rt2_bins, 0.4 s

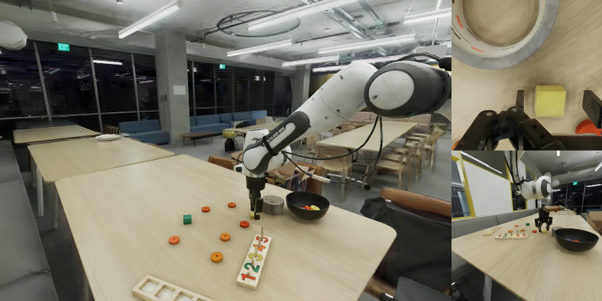R 671 -81 19, 0 -1 -100, -77 63 -1, 63. Camera 180 566 482, 69 -68 -24, -70 -71 -1

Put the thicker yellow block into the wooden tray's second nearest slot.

0 127 128 128 128 128 128 67
